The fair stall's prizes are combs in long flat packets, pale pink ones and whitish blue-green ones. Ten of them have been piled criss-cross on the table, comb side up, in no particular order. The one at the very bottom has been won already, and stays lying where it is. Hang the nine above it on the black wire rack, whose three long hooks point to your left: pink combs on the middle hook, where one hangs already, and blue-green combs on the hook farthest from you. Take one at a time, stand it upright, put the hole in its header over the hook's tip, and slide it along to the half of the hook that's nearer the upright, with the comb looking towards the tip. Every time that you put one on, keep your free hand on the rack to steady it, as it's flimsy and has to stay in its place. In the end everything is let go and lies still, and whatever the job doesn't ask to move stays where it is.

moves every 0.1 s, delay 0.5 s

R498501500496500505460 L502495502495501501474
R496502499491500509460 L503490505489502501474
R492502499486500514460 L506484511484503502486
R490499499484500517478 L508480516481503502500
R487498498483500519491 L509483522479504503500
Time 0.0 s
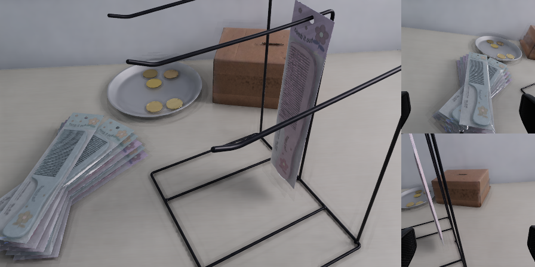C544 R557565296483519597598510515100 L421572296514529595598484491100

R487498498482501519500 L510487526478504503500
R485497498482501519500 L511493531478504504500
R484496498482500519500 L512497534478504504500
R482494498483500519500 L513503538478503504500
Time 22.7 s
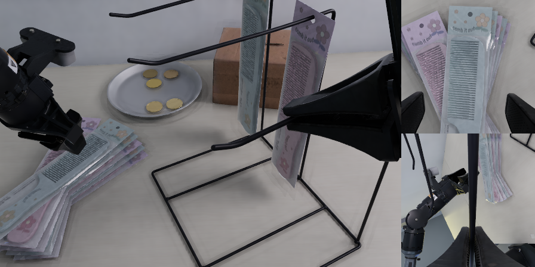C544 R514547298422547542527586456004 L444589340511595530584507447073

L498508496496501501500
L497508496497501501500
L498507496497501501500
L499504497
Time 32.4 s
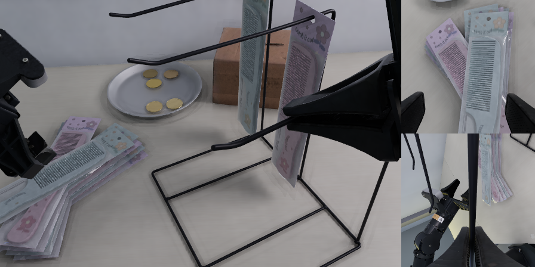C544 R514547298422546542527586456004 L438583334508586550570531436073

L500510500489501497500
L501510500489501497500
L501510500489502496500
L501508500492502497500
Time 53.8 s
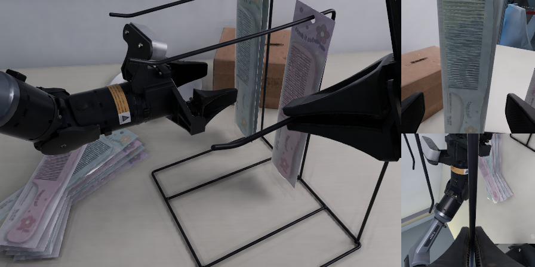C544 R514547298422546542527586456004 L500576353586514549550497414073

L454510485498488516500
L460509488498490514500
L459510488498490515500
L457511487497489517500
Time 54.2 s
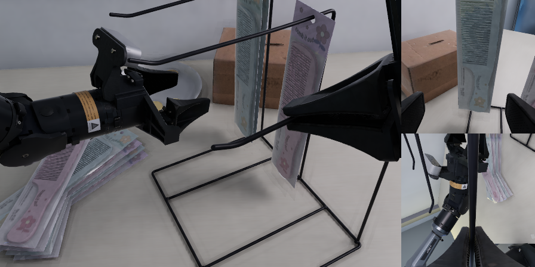C544 R514547298422546542527586456004 L490577349579524557558500419073

L465510488498491515500
L463511488496491516500
L460512487495490518500
L455513486493489521500
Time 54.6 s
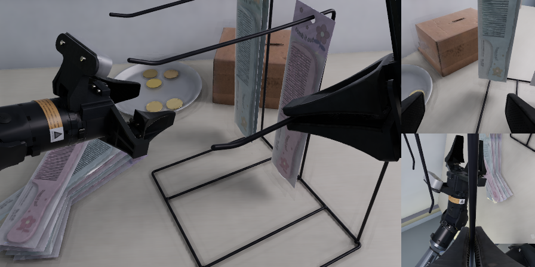C544 R514547298422546542527586456004 L476579345566537565568508427073

L454514486491490523500
L457515487488491522500
L459515488486492521500
L463513491483494519500
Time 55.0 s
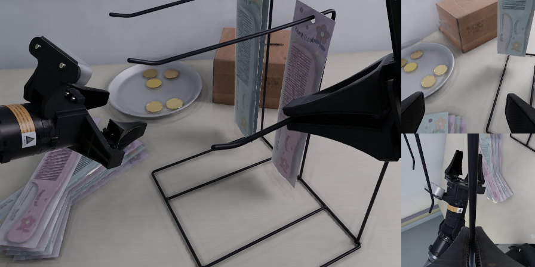C544 R514547298422546542527586456004 L467580342554547570572517433073

L467510493482495517500
L478507494486498511500
L482508493484499508500
L483509494483499507500
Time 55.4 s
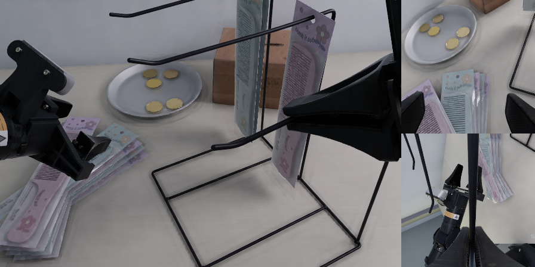C544 R514547298422546542527586456004 L452584338531566568574529439073

L486509495485499506500
L487511494483500505500
L488513495482501504500
L488512495483501503500
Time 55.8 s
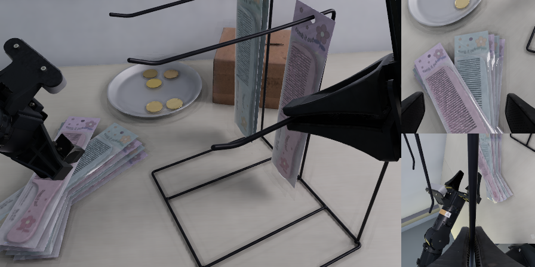C544 R514547298422546542527586456004 L445586337518579559573530438073

L490512495482502501500
L492513494481503500500
L493511495483503500500
L495511494484503499500
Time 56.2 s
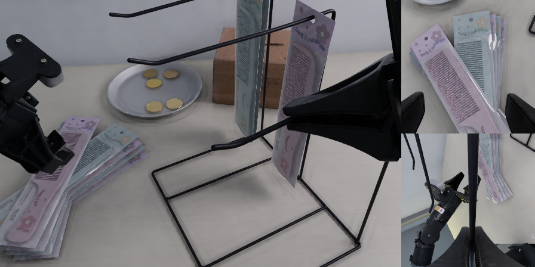C544 R514547298422546542527586456004 L442587337513588546572523435073

L496511494485503498500
L496509495489503499500
L497507495493502500500
L497505496496501500500
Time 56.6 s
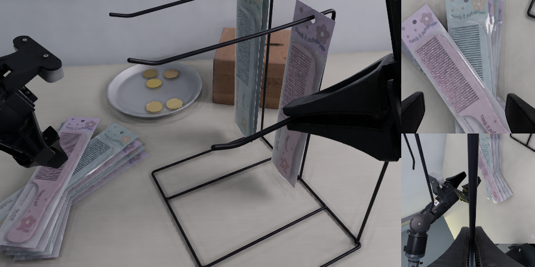C544 R514547298422546542527586456004 L440590336514595527571510430073

L497504497
L497504497
L496504497
L497503497
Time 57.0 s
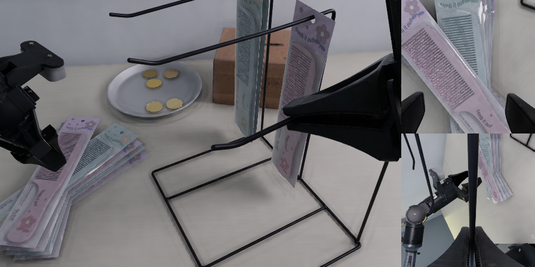C544 R514547298422546542527586456004 L439591336516597517570501428073

L498502498
L499501499
hold
hold
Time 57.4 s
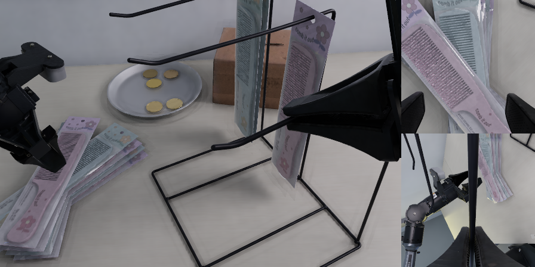C544 R514547298422546542527586456004 L439592335516597516570500428073

hold
hold
L500503500498494501500
L499505501496488502500
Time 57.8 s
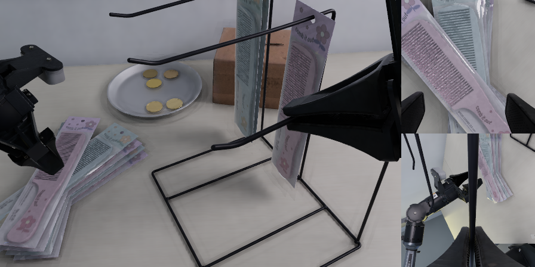C544 R514547298422546542527586456004 L438592335516598514569499428073

L498508502494482503500
L498509502493480504500
L498510501492479505500
L499511501492478505500
L498511501492478505500
L498511501493478505500
L498511501493479505500
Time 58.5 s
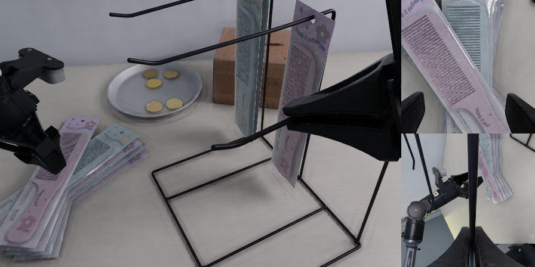C544 R514547298422546542527586456004 L438594336513598512578497438073

L499512501492479505500
L499512501493482505500
L499511500495485504500
L499509500496488503500
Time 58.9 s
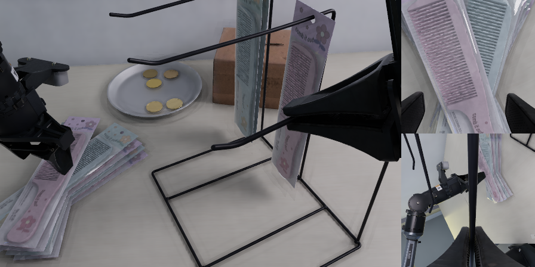C544 R514547298422546542527586456004 L437598336506600504593496462073

L499506501498492503500
L500506501499496502500
L500506500
L500507500
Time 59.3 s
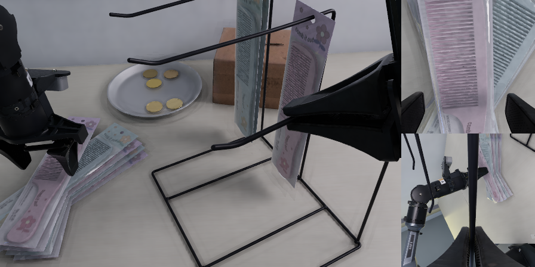C544 R514547298422546542527586456004 L436603337501600496599498483073

L500505501
L500504500
L500502500501500501495
L500502500501500501495
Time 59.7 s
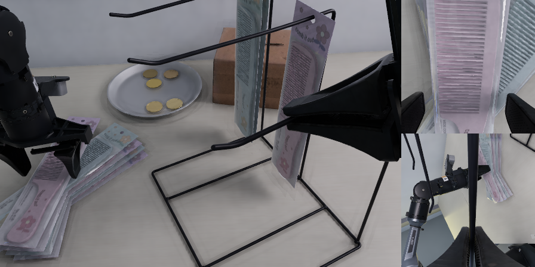C544 R514547298422546542527586456004 L436605337501600494600499490073

L500502500501500501490
L500502500501501502490
L500502500501501501490
L500501499500501501490
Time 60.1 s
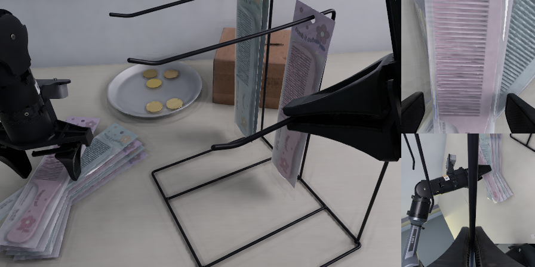C544 R514547298422546542527586456004 L436606337500600493600499490072

L500501499500500501495
L500501499500500501495
L500501499500500500495
L500501499500500500505
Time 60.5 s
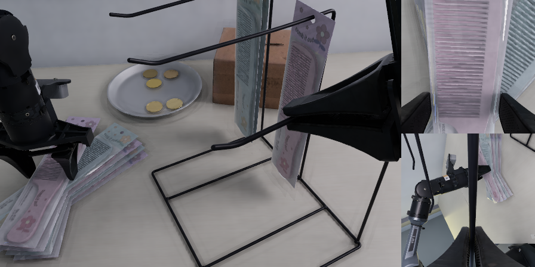C544 R514547298422546542527586456004 L436606337500600494600499490061

hold
L500489499504501500500
L501478498509502500500
L503467496515505501500
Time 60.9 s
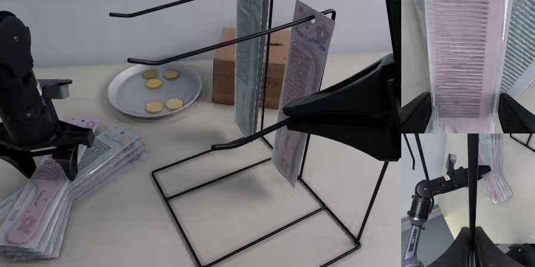C544 R514547298422546542527586456004 L436606337499600494600500490060

L505458498521507501500
L507458497524509501500
L508460495525510501500
L509465494525511500500
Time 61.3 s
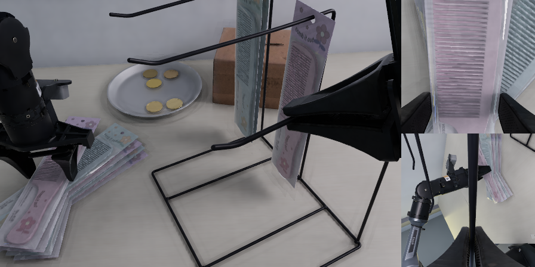C544 R514547298422546542527586456004 L436605336499600495599501490060

L510467493525511500500
L511469493524512498500
L512470492524512497500
L513472492524513496500
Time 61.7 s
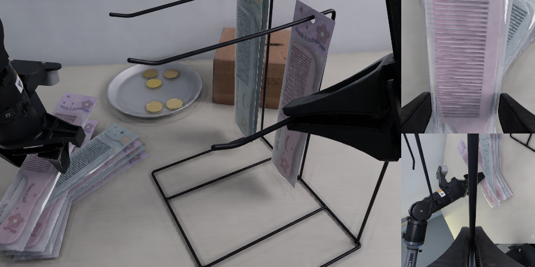C544 R514547298422546542527586456004 L437595333498599516598505481060

L514473491524513495500
L514474490523514494500
L515474490523514493500
L517474489522515491500
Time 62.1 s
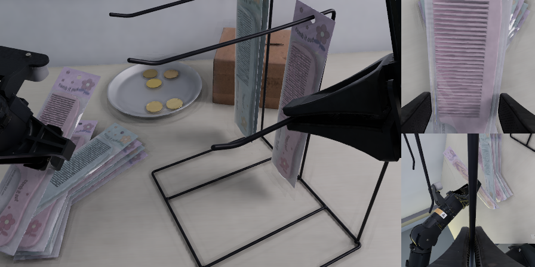C544 R514547298422546542527586456004 L440586329502592539595511470060

L518474488522515490500
L519475486521516489500
L520475485521517490500
L522476483519517488500
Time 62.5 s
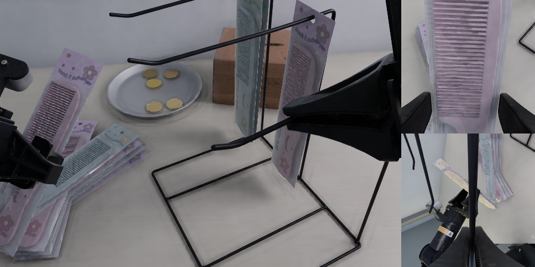C544 R514547298422546542527586456004 L443580324513580559590515459060

L522476482518518488500
L523478481515519487500
L525480479512520486500
L526483480507520486500
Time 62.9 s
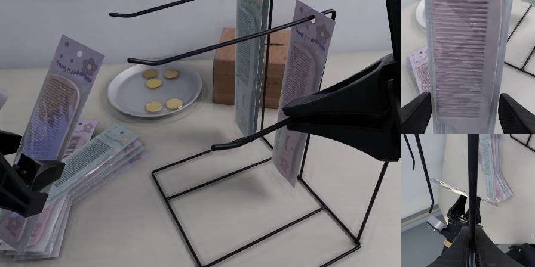C544 R514547298422546542527586456004 L449575317534562571583516446060

L524486484504518487500
L520488489501515489500
L517493493498513492500
L514498497495510493500
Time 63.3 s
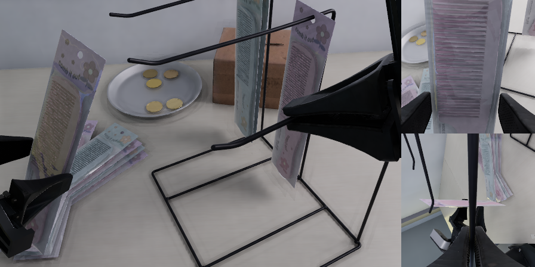C544 R514547298422546542527586456004 L455571311553547571573517434060

L512498500495508494500
L509495504497506495500
L507493508499503496500
L507494510500502497500
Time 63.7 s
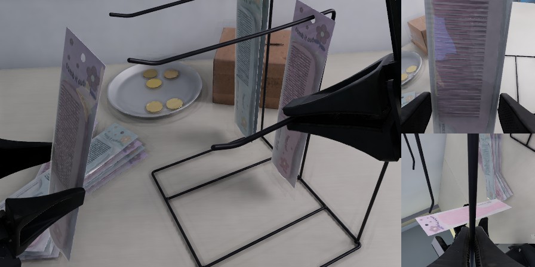C544 R514547298422546542527586456004 L462568305571536560560512421060

L507494511
L507494511
L505492510502500498500
L503491510502499498500
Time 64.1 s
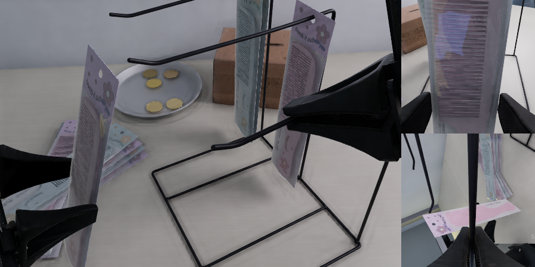C544 R514547298422546542527586456004 L466571303578538549552502415060

L501490509502499498500
L501491508503499498500
L501491508503499498500
L501491508503499499500
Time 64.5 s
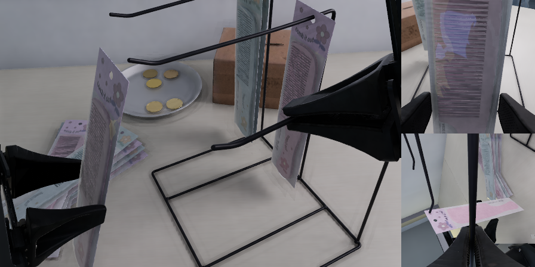C544 R514547298422546542527586456004 L468572303580538547551499414060

L501492507
L500495505
L500498502
hold
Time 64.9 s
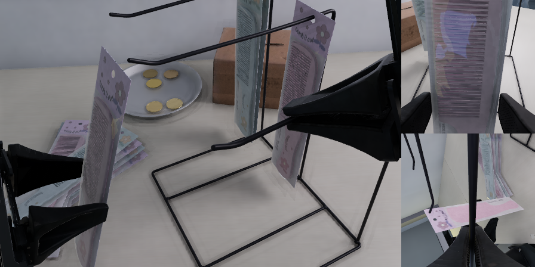C544 R514547298422546542527586456004 L468572304580538547551499414060

hold
hold
hold
hold
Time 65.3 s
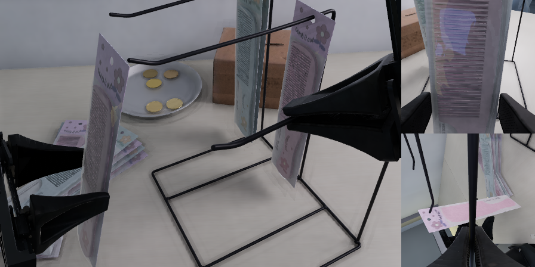C544 R514547298422546542527586456004 L468570306580536548551500414060

hold
hold
hold
L502500502
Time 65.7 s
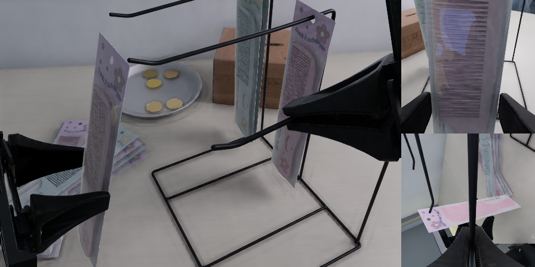C544 R514547298422546542527586456004 L468570306580536548551500414060

L504500503
L505501504
L504503504
L503504503
L502504502
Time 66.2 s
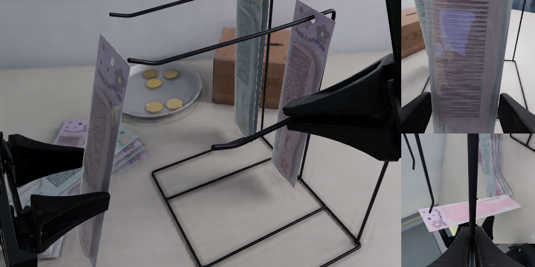C544 R514547298422546542527586456004 L468570306580536548551501414060

L501503501
L500503500
L500503500
L500503500
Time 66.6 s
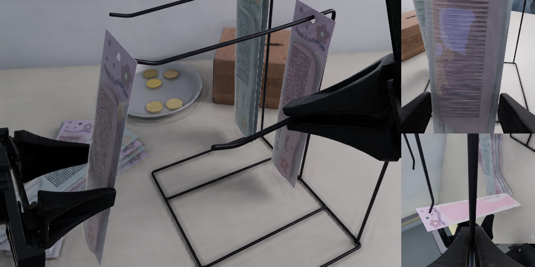C544 R514547298422546542527586456004 L470570307580536548551501414060

L500502500
hold
hold
hold
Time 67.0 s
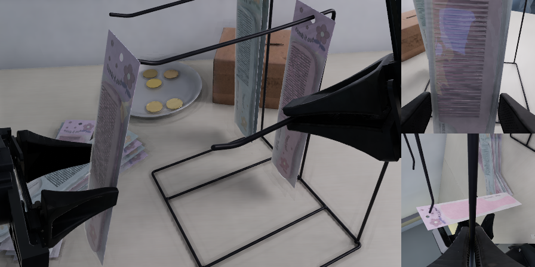C544 R514547298422546542527586456004 L470570307580536549552501414060

L502502501
L503503502
L503503502
L503501502
L504501502
L504501503
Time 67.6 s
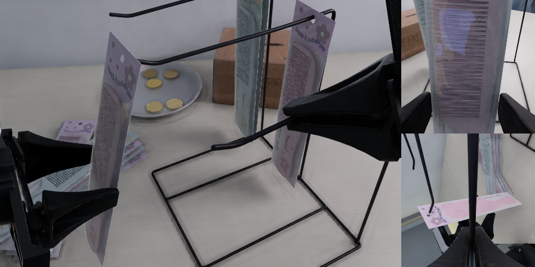C544 R514547298422546542527586456004 L470571307580536548551501414060

L505501504
L506502504
L504501503
L502500502
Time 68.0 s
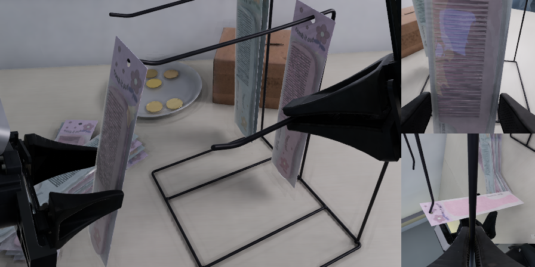C544 R514547298422546542527586456004 L471572307580537548551500414060

hold
hold
hold
L504500503501501499500
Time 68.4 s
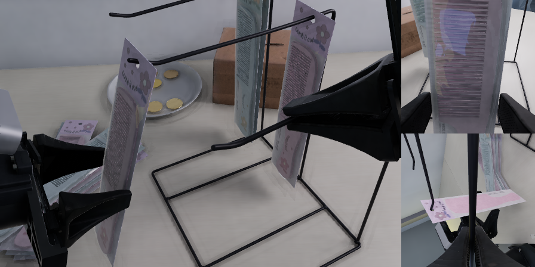C544 R514547298422546542527586456004 L473573308580537548551500414060

L509502505501501498500
L513503507502501497500
L514503507502501496500
L515501508503501495500
L517499509503501495500
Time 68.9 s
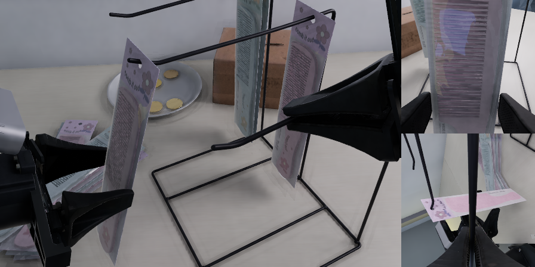C544 R514547298422546542527586456004 L473573308580537548551501414060

L521498511504501494500
L525498513504501494500
L531498516505501493500
L536497519505501492500
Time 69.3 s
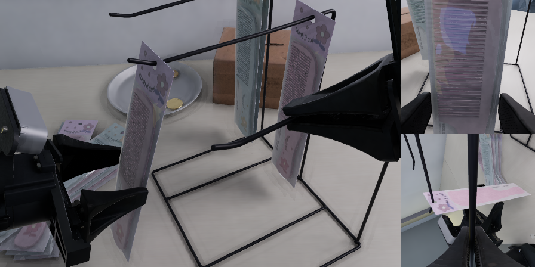C544 R514547298422546542527586456004 L477575311581535548551500414060

L530497516505501493500
L531496517505501492500
L533496518505502492500
L531496516504502493500
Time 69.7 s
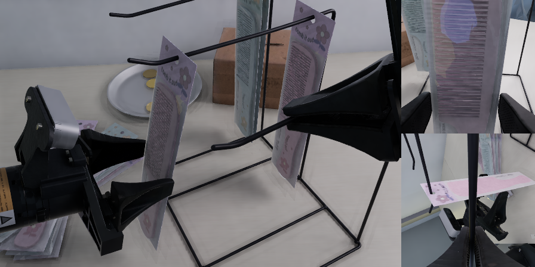C544 R514547298422546542527586456004 L486576315583528548550500413060

L533495516504502493500
L535495517504502493500
L532495516504501493500
L528495514504501494500
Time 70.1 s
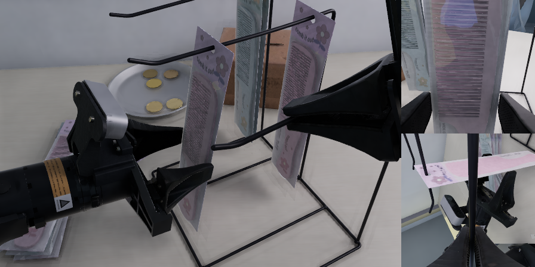C544 R514547298422546542527586456004 L495576320585521548549500413060

L524495512503501495500
L521495510502501496500
L518495508502501496500
L515495507502501497500
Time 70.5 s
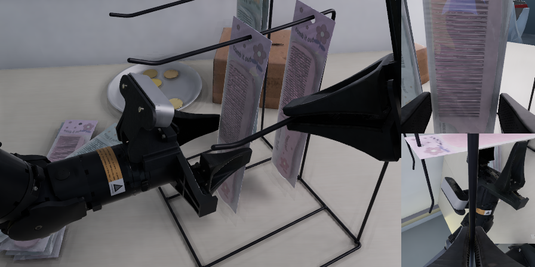C544 R514547298422546542527586456004 L506576326587514547547500412060

L512496506
L509496505
L508497504
L508497504500501498500
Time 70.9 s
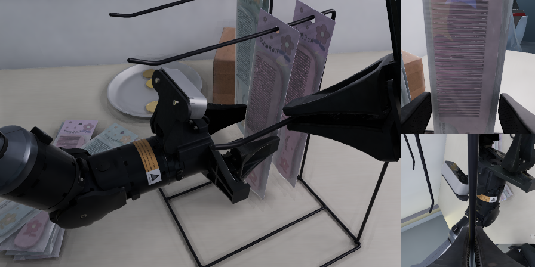C544 R514547298422546542527586456004 L515576331588509546546501411060

L508497503
L507496503
L505496501
L503497500
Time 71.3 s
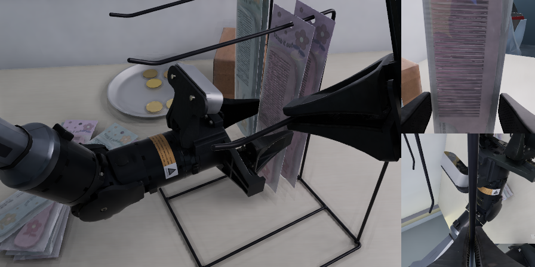C544 R514547298422546542527586456004 L519576332589507546546502411060

L501497499
L500497499
L500497499
L500497499
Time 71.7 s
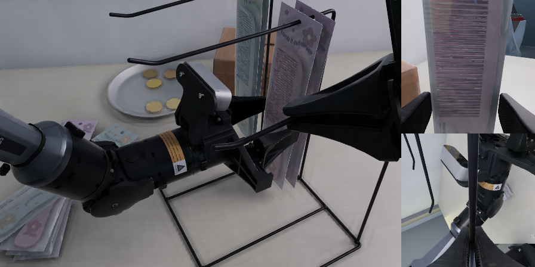C544 R514547298422546542527586456004 L521576334589506546546502411060

L500497499
L500497499
L500497499
L500497499
L500498499
L500497499
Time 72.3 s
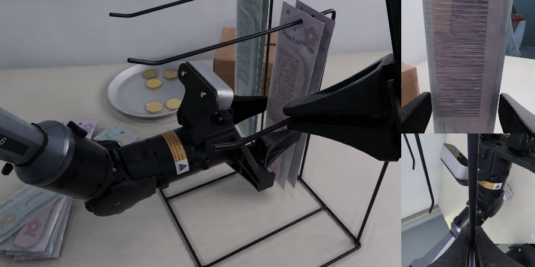C544 R514547298422546542527586456004 L521576334589506545546501411060

L500497499
L500498499501500500514
L500498499501500500514
L486500493499498504509
L473501487497496508500
L475503490497496508500
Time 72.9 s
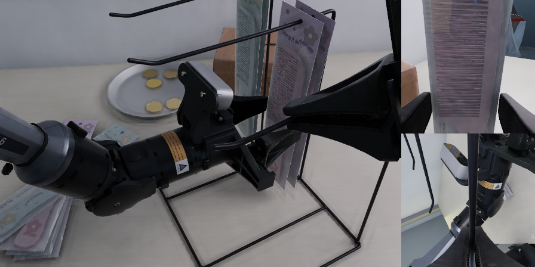C544 R514547298422546542527586456004 L521576334589506545546500411060

L469508494497494510500
L463510495496492512500
L455511494495490514500
L451512496495489515500
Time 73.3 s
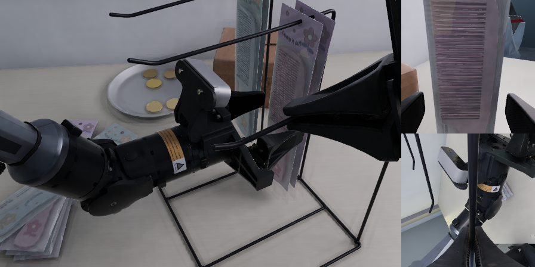C544 R514547298422546542527586456004 L520574332589507546546501411073

L450512498495488516500
L453513500496489515500
L452514501495488516500
L451515502495488516500
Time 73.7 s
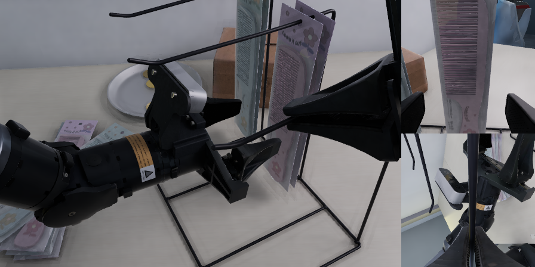C544 R514547298422546542527586456004 L511574328586516549549503413073

L455515503494488515500
L454516504493488515500
L452517505492487515500
L458516505493489513500
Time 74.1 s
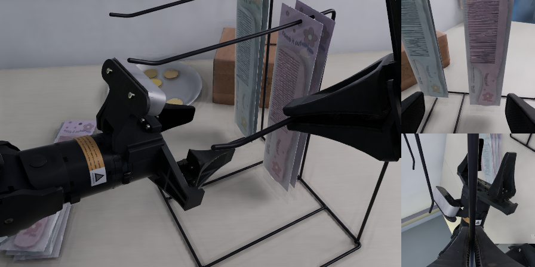C544 R514547298422546542527586456004 L497575326577530557557508418073

L457517506491489514500
L455518507489488515500
L462515505490490512500
L462514507489489513500
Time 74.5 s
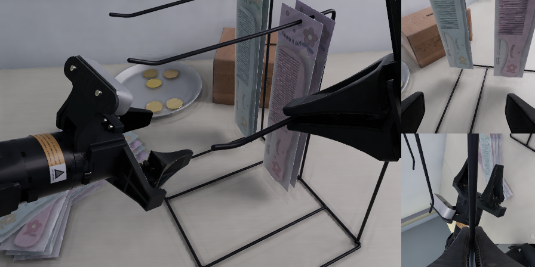C544 R514547298422546542527586456004 L483577327564543563565514425073

L460513510488488513500
L458515512484488514500
L458516511482488513500
L461517510479490512500
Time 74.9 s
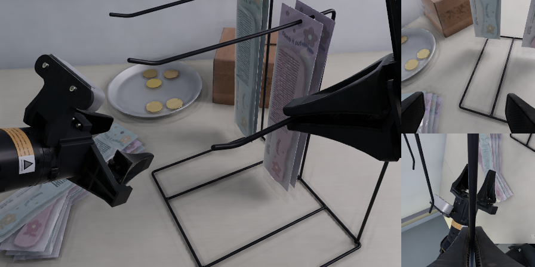C544 R514547298422546542527586456004 L470581329550557566571518432073

L466520507478491510500
L477518503482494507500
L481517502482495506500
L483516502483496505500
